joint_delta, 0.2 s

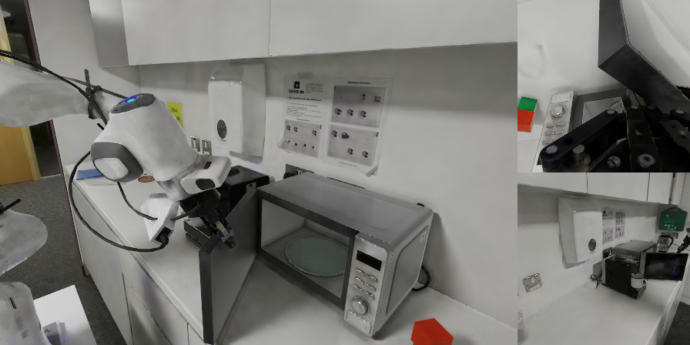R joints -51 -20 4 -134 25 135 -48, 403 -356 243, 47 -10 -88, 21 98 0, 0. Camera 97 -785 576, 63 71 -31, 75 -66 2

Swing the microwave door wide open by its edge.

R518405500424512490494499
